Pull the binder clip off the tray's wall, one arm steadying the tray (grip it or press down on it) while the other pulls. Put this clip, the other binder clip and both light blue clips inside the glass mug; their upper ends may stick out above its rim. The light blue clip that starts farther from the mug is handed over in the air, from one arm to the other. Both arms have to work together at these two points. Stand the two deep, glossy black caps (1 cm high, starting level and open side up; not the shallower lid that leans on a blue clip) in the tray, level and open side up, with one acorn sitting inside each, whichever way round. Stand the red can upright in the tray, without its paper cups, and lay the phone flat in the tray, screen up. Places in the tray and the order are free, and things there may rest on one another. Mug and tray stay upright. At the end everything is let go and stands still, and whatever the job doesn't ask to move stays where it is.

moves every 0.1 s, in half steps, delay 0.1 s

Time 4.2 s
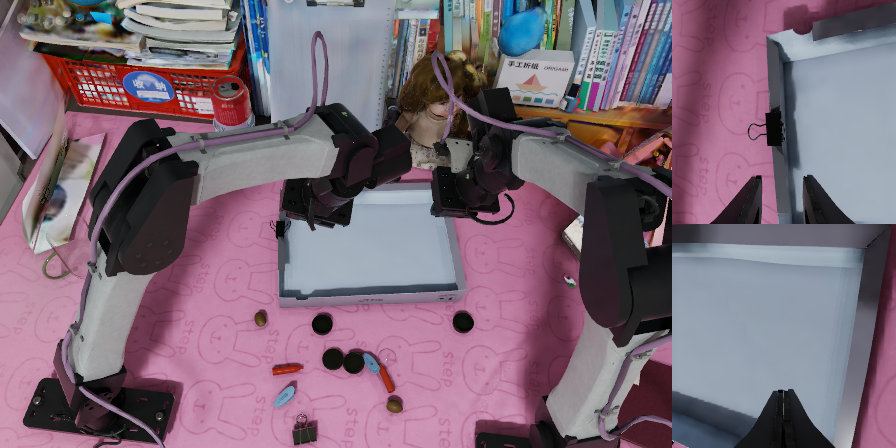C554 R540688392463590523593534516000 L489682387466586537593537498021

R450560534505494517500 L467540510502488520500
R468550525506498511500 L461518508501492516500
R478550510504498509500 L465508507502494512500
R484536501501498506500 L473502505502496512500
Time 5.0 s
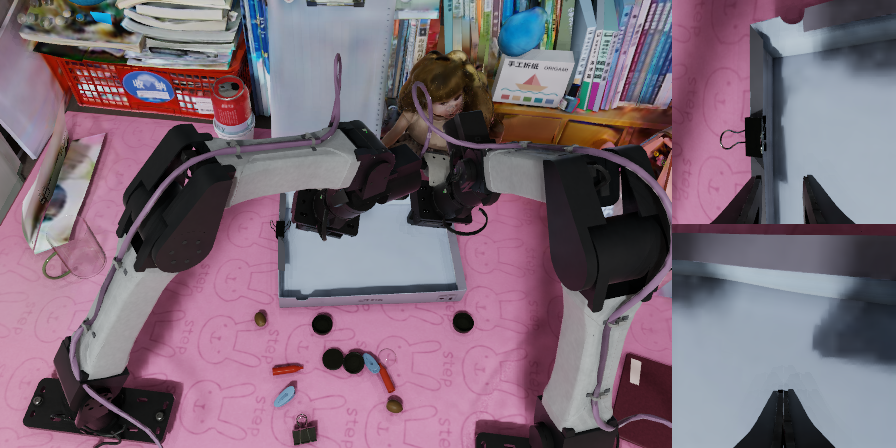C554 R534701398457587525590539519000 L489689388461585536591541502020

R488508490 L476498501500498512500
R488508490497498505500 L476498501500498512500
R488508490497498505500 L476498501500498512500
R488508488495498505500 L477498498500498510500
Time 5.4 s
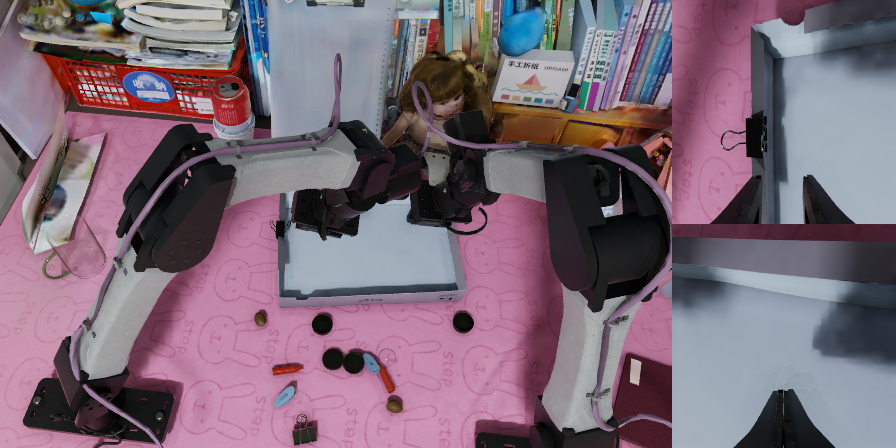C554 R534701398457586526590539519000 L489689389460584536591542502020

R488508488494498503500 L479500498498498509500
R489508488494498503500 L485502495497498507500
R489508488494498503500 L489502496499498506500
R489508488494498503500 L491502496
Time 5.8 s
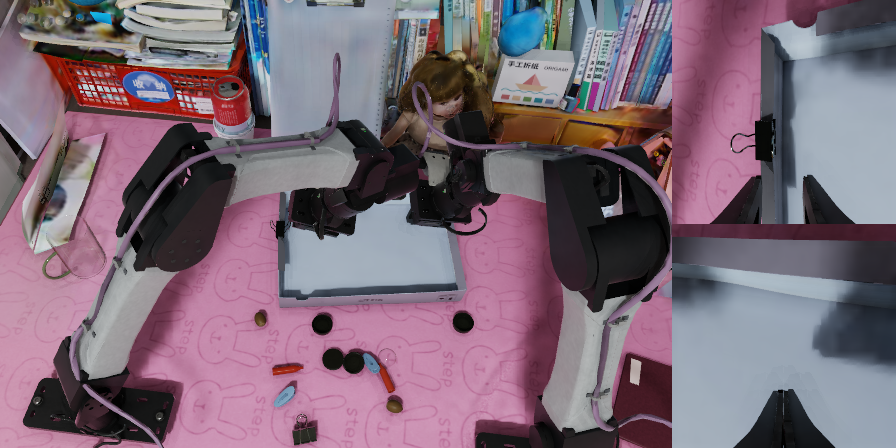C554 R533701398457586526590540519000 L488689389458583536590544503020

R489508488494498503500 L491502496
R489508488494498503500 L491502496
R490508490 L493502493
R494508491 L493502493
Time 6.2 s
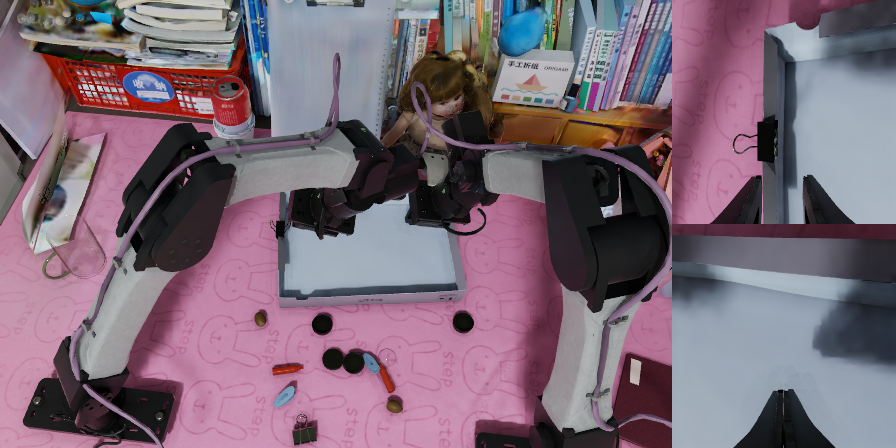C554 R533701398456586525589540519000 L487688389458583537590544504020

R498508492 L493502493
R499506494 L493502495
R501506494 L493502495
R501506494 L495504495
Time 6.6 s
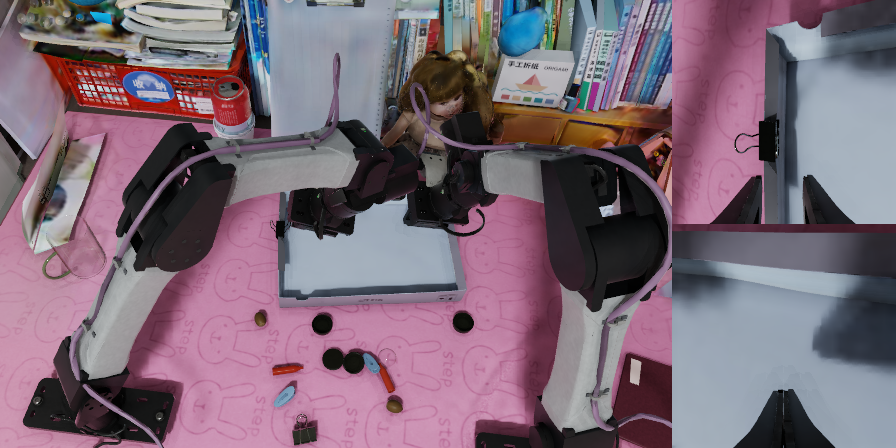C554 R532701397455586525589541519000 L487688389458583537590544504020

R501506494 L495504495
R501506494 L495504495
R501506496 L495504497
R501506496 L495504497
R499504496 L495504497
L495504497
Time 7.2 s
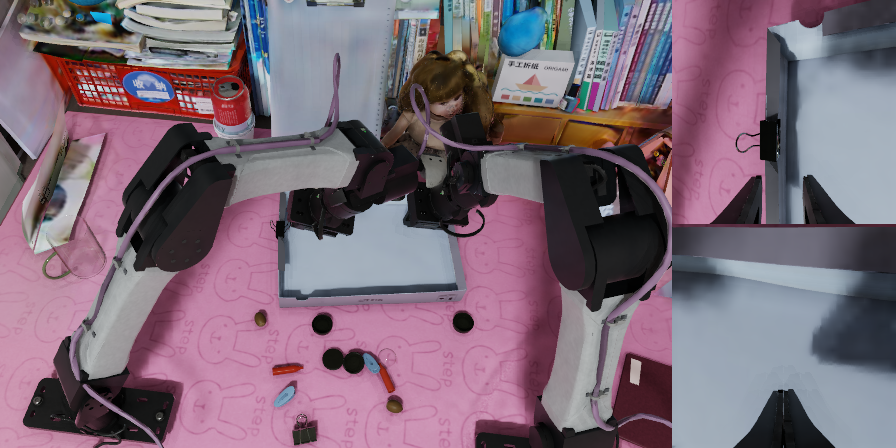C554 R532701397455586524589541519000 L487688389457583536589545504020

L495504497
L495504497
L497502496
L497502496
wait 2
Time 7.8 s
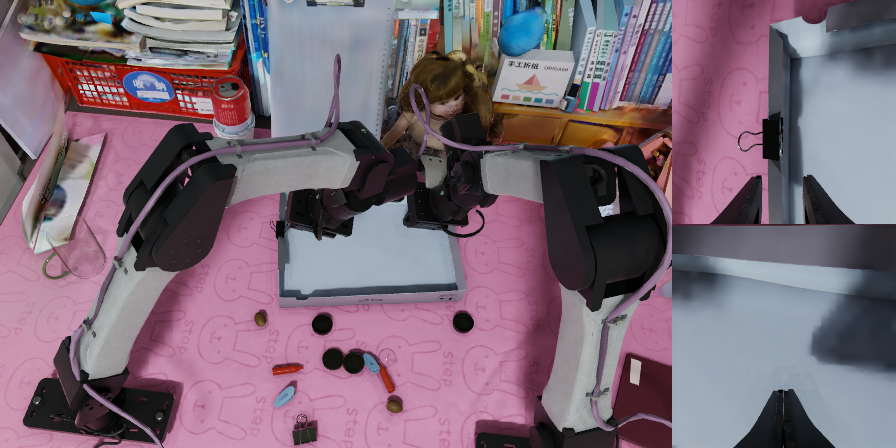C554 R532701397455586524589541519000 L486689389456582536589546503020

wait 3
R502508500 L494512503
R502516500 L489524508
R502522498 L485534515
R500524502 L487536525
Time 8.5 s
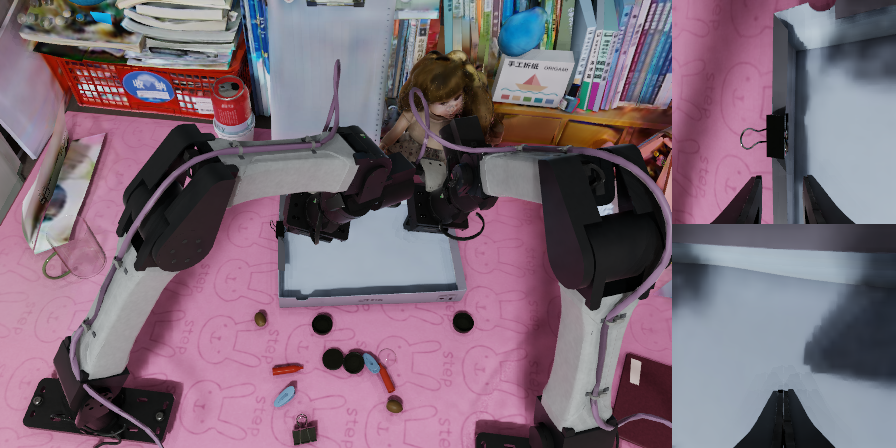C554 R532703395455587522589541518000 L484691388454582534588548503020

R502518508506500501500 L491532528503502493500
R500516512509500502500 L497528527504502491500
R499506515509500502500 L507516523504504491500
R500504512506500501500 L512506518504504491500
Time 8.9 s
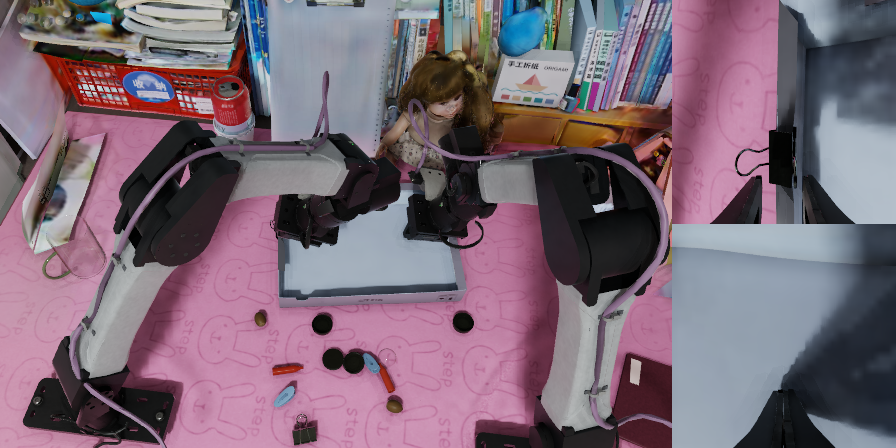C554 R532707394455587521589542518000 L480697390453582533587549503020

R502504510 L513498516504504491500
R502504510 L513496514505502493500
R504504509 L511496512503502493500
R504504509 L510494510503502493500
